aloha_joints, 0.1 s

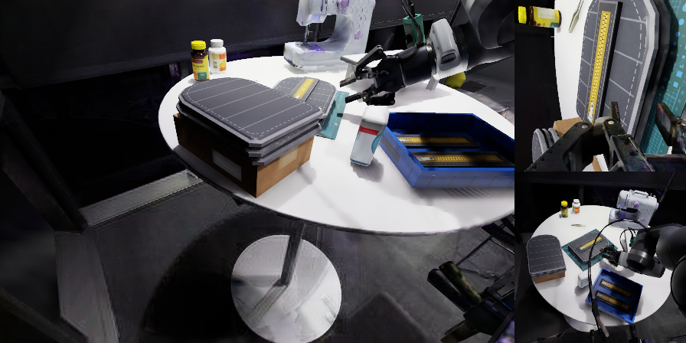R joints -22 29 13 -122 105 140 120, 659 8 57, 64 57 -51, -33 -40 -86, 40. Camera 289 508 273, 64 -44 -63, -54 -84 4
[-0.380, 0.500, 0.228, -2.123, 1.839, 2.445, 2.099, 0.45]

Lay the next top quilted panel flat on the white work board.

[-0.381, 0.456, 0.216, -2.121, 1.543, 2.353, 2.210, 0.92]
